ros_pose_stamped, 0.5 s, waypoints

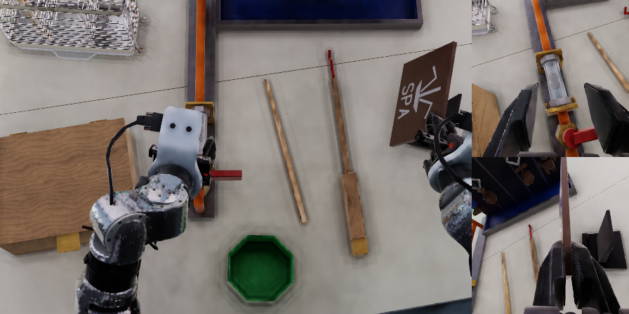R 347 -304 138, 88 -12 -46, -31 -87 -38, 6. L 382 16 115, 73 -29 -62, -36 -93 1, 42. Camera 72 8 930, 32 -5 -95, -16 -99 0
right_pose: {position: {x: 0.3467, y: -0.3035, z: 0.1380}, orientation: {x: -0.818, y: 0.243, z: -0.515, w: 0.082}}
right_gripper: {position: 0.0060}
left_pose: {position: {x: 0.3816, y: 0.0165, z: 0.1145}, orientation: {x: 0.887, y: -0.160, z: 0.426, w: 0.084}}
left_gripper: {position: 0.0425}

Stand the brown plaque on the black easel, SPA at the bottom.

right_pose: {position: {x: 0.3349, y: -0.3389, z: 0.1330}, orientation: {x: -0.838, y: 0.260, z: -0.479, w: 0.024}}
right_gripper: {position: 0.0000}
left_pose: {position: {x: 0.3894, y: 0.0108, z: 0.0909}, orientation: {x: 0.925, y: -0.133, z: 0.353, w: 0.051}}
left_gripper: {position: 0.0440}
